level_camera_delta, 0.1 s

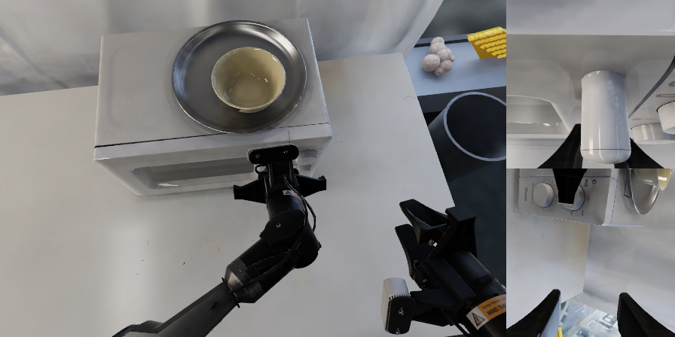R 208 435 82, -21 57 80, -14 -82 55, 40. L 42 603 214, -5 72 70, 100 -2 10, 20. Camera 785, 0 94 34, 100 0 0

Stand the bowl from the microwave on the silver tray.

R500509498496499498501 L504500501501506506495
